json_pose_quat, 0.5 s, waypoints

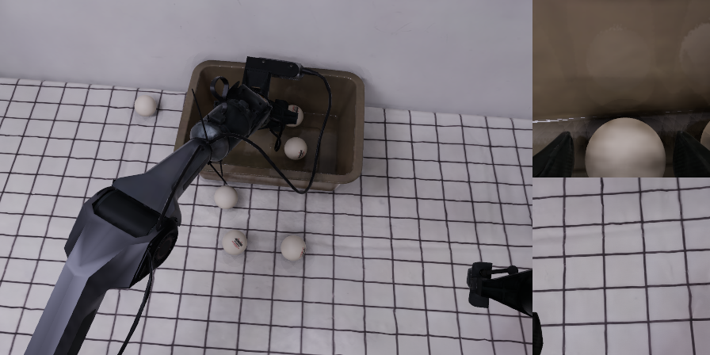R 274 -293 144, 49 1 -87, 1 -100 0, 100. L 597 82 27, 59 -4 -81, -7 -100 -1, 53. Camera 2 8 815, 50 5 -86, 11 -99 0
{"right": {"position": [0.274, -0.293, 0.144], "rotation": [0.003, -0.968, -0.005, -0.251], "gripper": 0.100}, "left": {"position": [0.597, 0.082, 0.027], "rotation": [0.008, 0.950, -0.033, 0.311], "gripper": 0.053}}

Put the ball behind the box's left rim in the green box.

{"right": {"position": [0.273, -0.293, 0.144]}, "left": {"position": [0.573, 0.111, 0.098], "rotation": [0.002, 0.954, -0.056, 0.293], "gripper": 0.054}}
